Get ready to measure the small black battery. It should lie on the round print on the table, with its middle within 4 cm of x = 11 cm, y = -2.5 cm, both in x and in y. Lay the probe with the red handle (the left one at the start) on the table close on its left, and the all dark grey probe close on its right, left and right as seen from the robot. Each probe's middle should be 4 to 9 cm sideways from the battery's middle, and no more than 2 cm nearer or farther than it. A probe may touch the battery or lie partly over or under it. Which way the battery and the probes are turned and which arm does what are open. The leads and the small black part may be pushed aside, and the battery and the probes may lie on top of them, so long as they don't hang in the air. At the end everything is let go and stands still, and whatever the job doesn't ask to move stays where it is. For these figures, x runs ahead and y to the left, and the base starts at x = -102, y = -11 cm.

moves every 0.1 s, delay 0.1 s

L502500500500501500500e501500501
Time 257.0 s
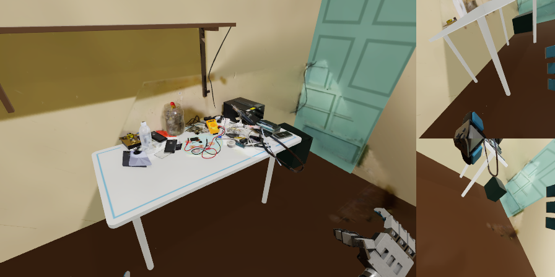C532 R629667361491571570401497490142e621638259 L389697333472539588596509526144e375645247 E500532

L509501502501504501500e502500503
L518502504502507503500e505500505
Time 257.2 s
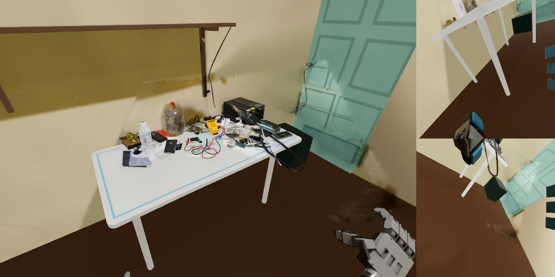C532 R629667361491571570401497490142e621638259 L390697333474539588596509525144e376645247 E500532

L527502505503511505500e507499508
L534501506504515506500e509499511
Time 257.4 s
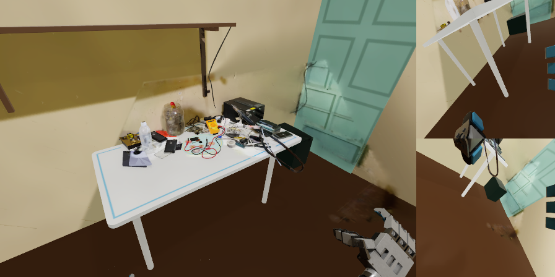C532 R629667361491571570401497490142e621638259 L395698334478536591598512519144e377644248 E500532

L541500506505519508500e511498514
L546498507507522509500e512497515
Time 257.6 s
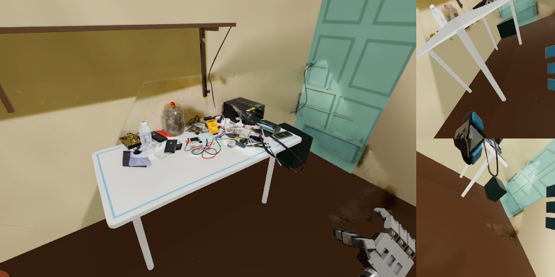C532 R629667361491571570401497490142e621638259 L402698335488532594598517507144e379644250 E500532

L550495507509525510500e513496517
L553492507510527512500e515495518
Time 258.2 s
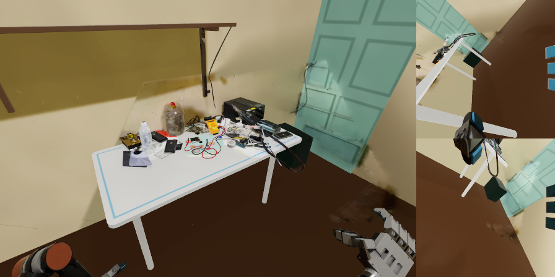C532 R629667361491571570401497490142e621638259 L435693338543512590576550457145e388641262 E500532

L547476507521535518500e516489521
L544472508523535519500e515488521
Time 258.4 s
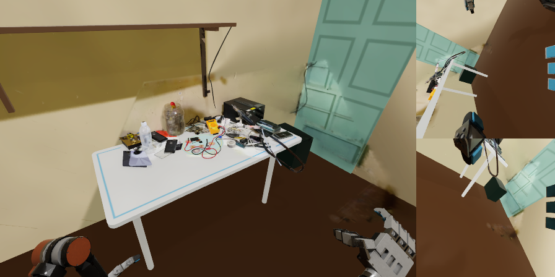C532 R629667361491571570401497490142e621638259 L446689339564507577555566448145e392638266 E500532

L541469509524534520500e514486521
L537465511526533521500e514485521
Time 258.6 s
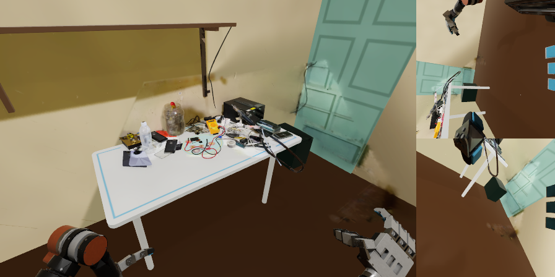C532 R629667361491571570401497490142e621638259 L455683341581506558530581450145e395636270 E500532

L533461512527532523500e513485520
L531458512528530523500e513484520
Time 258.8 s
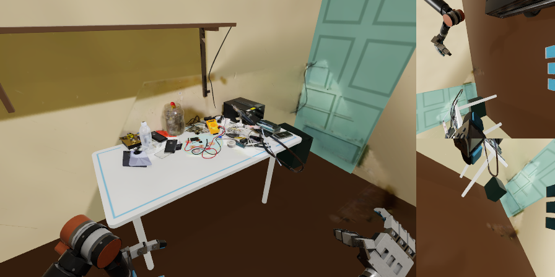C532 R629667361491571570401497490142e621638259 L462676343592511538504593463145e397633274 E500532

L529455512529528522500e511484518
L526453511529525522500e510484517
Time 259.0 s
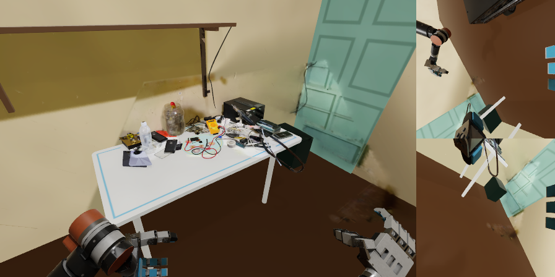C532 R629667361491571570401497490142e621638259 L468667346596521520481597486145e400629278 E500532

L524450510528522522500e510483517
L522449507528520521500e509484516
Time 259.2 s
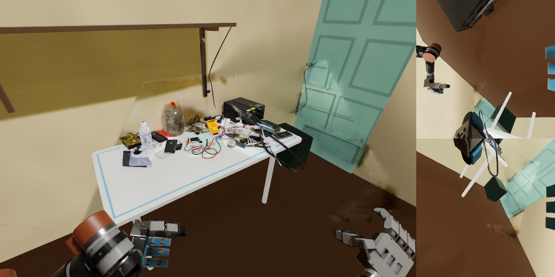C532 R629667361491571570401497490142e621638259 L473657348593535508465593511145e402626282 E500532

L521450505527517519500e507485514
L519452502525515517500e506485513
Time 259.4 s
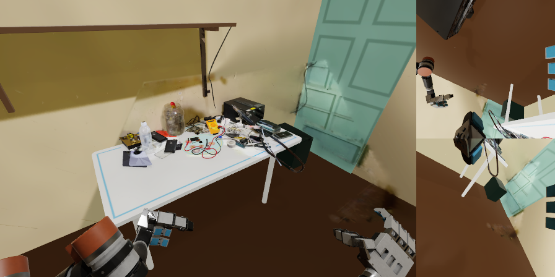C532 R629667361491571570401497490142e621638259 L478646350588548504454582535145e404623285 E500532

L517454500523513515500e505486512
L514459498521510513500e504488510
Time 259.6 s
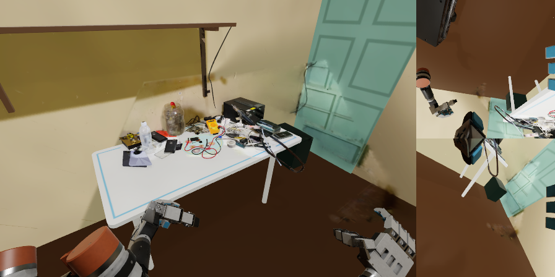C532 R629667361491571570401497490142e621638259 L481636350582558504450567554145e405620288 E500532

L512465496518508510500e504490508
L510472496514506508500e503492506
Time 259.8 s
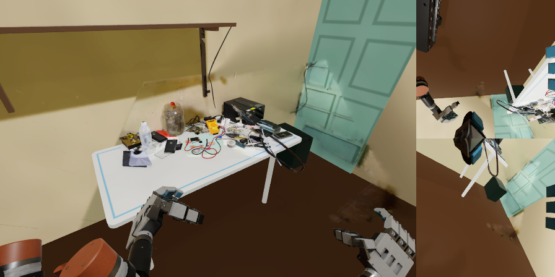C532 R629667361491571570401497490142e621638259 L484627350577564508449553567145e406618290 E500532

L507480497511504506500e503493505
L504488498506502503500e502496503
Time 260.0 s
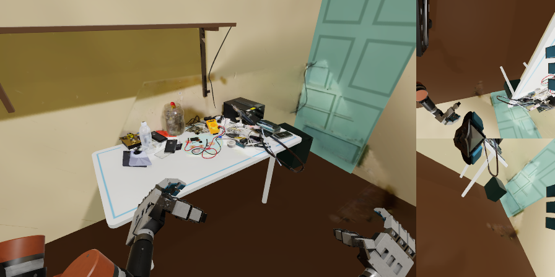C532 R629667361491571570401497490142e621638259 L486622349573567511449544574145e406616291 E500532

L501496499e501498501
hold
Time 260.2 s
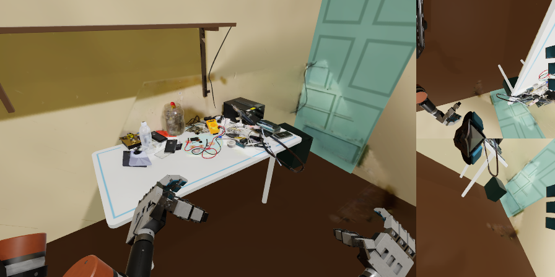C532 R629667361491571570401497490142e621638259 L487620349572568513449540576145e406615291 E500532

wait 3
B505498499
B509496500
B514494500
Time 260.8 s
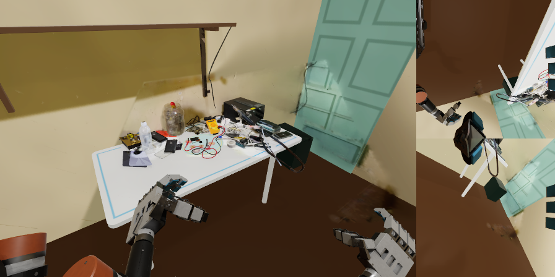C532 R629667361491571570401497490142e621638259 L487620349572568513449540576145e407615292 E500532

B517492500
B519491500
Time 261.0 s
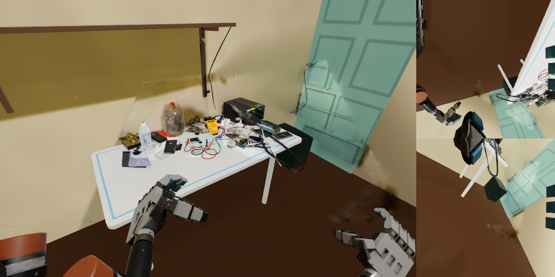C532 R629667361491571570401497490142e621638259 L487620349572568513449540576145e406615292 E500532

B519491500
B519491500
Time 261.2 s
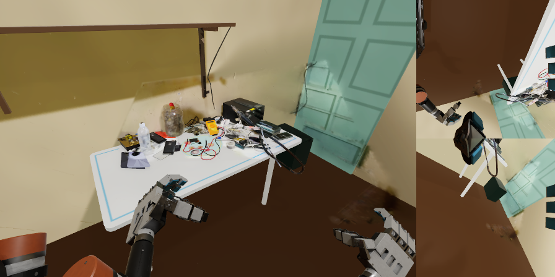C532 R629667361491571570401497490142e621638259 L487620349572568513449540576145e406615291 E500532

B519491500
B519491500
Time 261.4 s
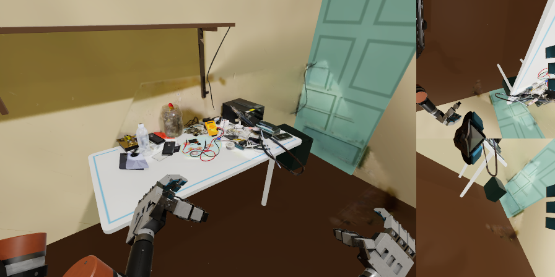C532 R629667361491571570401497490142e621638259 L487620349572568513449540576145e406615291 E500532

B519491500
B519491500
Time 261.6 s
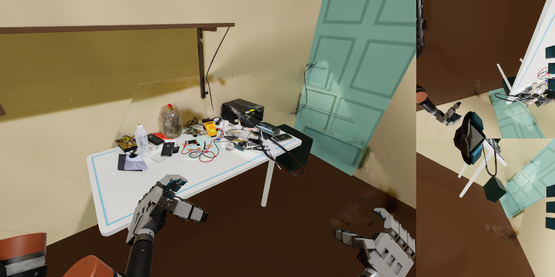C532 R629667361491571570401497490142e621638259 L487620349572568513449540576145e406615291 E500532

B519491500
B519491500
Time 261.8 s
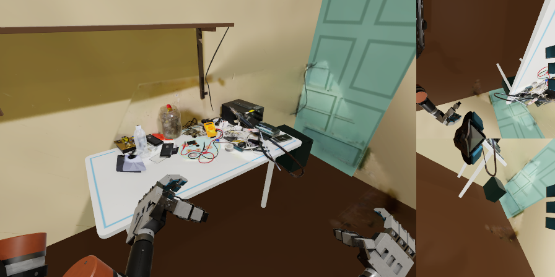C532 R629667361491571570401497490142e621638259 L487620349572568513449540576145e406615291 E500532

B519490500
B519490500
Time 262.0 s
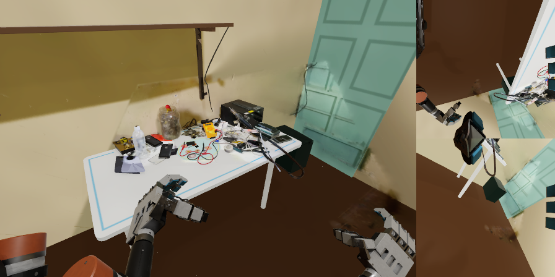C532 R629667361491571570401497490142e621638259 L487620349572568513449540576145e406615291 E500532

B519490501
B519491500
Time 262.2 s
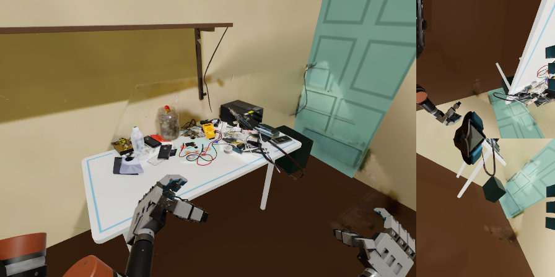C532 R629667361491571570401497490142e621638259 L487620349572568513449540576145e406615291 E500532

B519491500
B519491500
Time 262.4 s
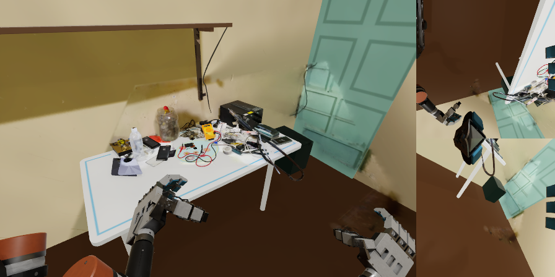C532 R629667361491571570401497490142e621638259 L487620349572568513449540576145e406615291 E500532

B519491500
B519491501
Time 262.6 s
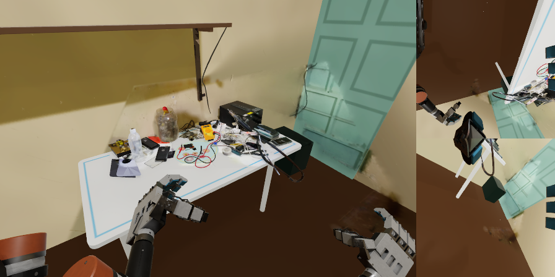C532 R629667361491571570401497490142e621638259 L487620349572568513449540576145e406615291 E500532

B519491500
B519491500
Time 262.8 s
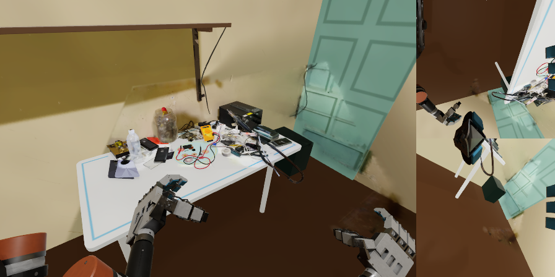C532 R629667361491571570401497490142e621638259 L487620349572568513449540576145e406615291 E500532

B519491500
B519490500
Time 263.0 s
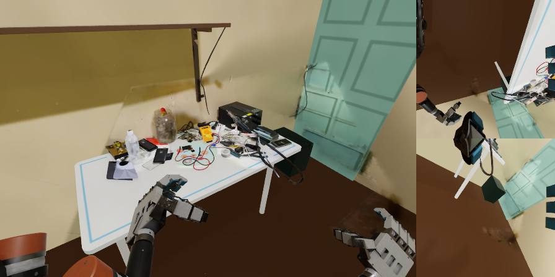C532 R629667361491571570401497490142e621638259 L487620349572568513449540576145e406615291 E500532

B520490500
B520490500
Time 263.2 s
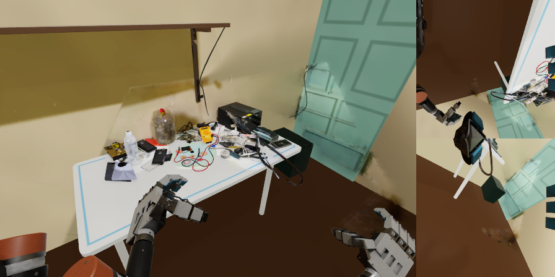C532 R629667361491571570401497490142e621638259 L487620349572568513449540576145e406615292 E500532

B520491501
B519491501
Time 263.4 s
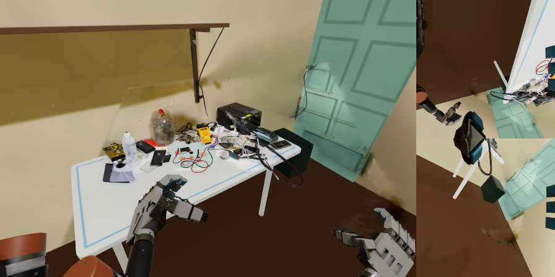C532 R629667361491571570401497490142e621638259 L487620349572568513449540576145e406615291 E500532

B519491500
B519491500
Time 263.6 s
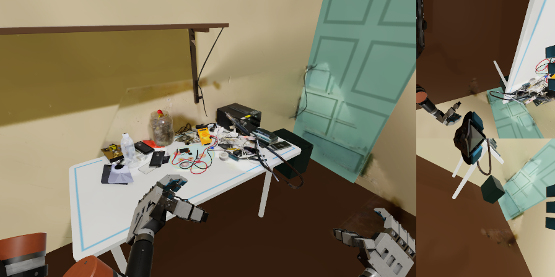C532 R629667361491571570401497490142e621638259 L487620349572568513449540576145e406615291 E500532

B519491500
B519491500
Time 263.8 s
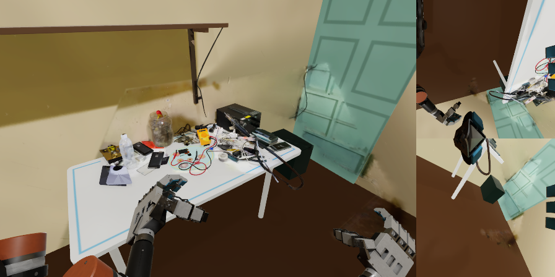C532 R629667361491571570401497490142e621638259 L487620349572568513449540576145e406615291 E500532

B519491500
B519491500
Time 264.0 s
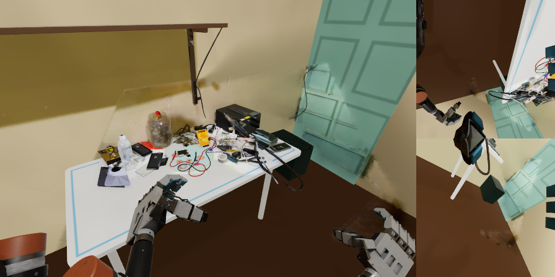C532 R629667361491571570401497490142e621638259 L487620349572568513449540576145e406615291 E500532

B519490501
B519490501
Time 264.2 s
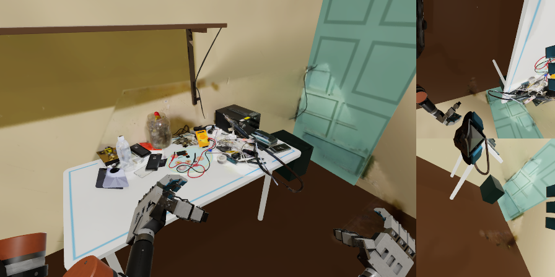C532 R629667361491571570401497490142e621638259 L487620349572568513449540576145e406615291 E500532

B519490500
B519491500
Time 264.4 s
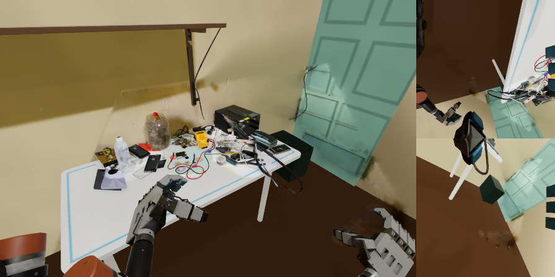C532 R629667361491571570401497490142e621638259 L487620349572568513449540576145e406615291 E500532

B519491500
B519491500
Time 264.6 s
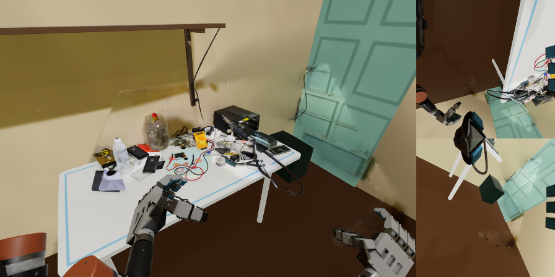C532 R629667361491571570401497490142e621638259 L487620349572568513449540576145e406615291 E500532

B519491500
B519491500
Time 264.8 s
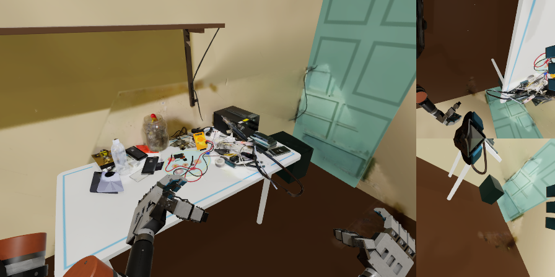C532 R629667361491571570401497490142e621638259 L487620349572568513449540576145e406615291 E500532

B519491500
B519491500
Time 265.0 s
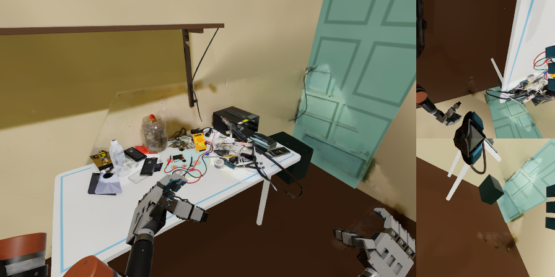C532 R629667361491571570401497490142e621638259 L487620349572568513449540576145e406615291 E500532

B519491500
B519490501
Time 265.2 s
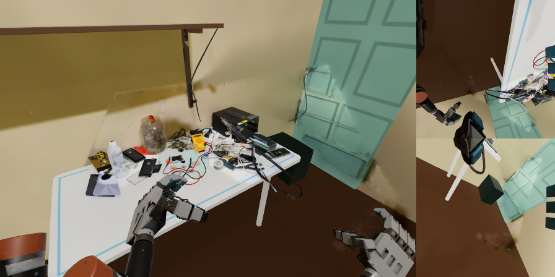C532 R629667361491571570401497490142e621638259 L487620349572568513449540576145e406615291 E500532

B519490501
B519490500
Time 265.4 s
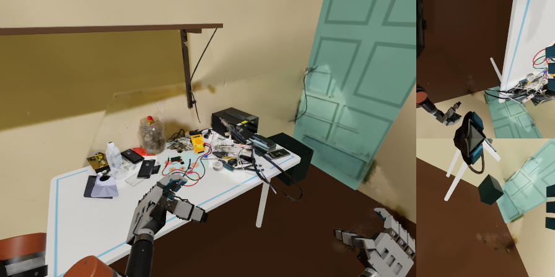C532 R629667361491571570401497490142e621638259 L487620349572568513449540576145e406615291 E500532

B519491500
B520491500
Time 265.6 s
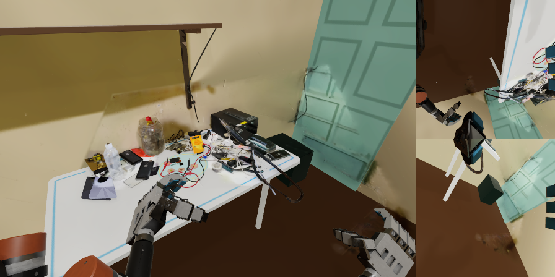C532 R629667361491571570401497490142e621638259 L487620349572568513449540576145e406615291 E500532

B520491500
B519491500
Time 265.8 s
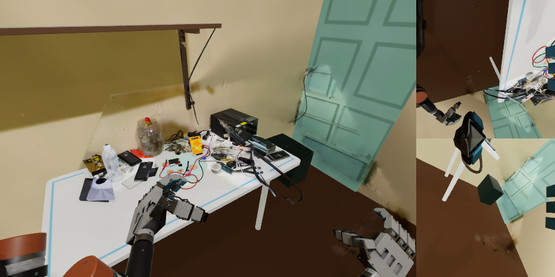C532 R629667361491571570401497490142e621638259 L487620349572568513449540576145e406615291 E500532

B519491500
B519491501
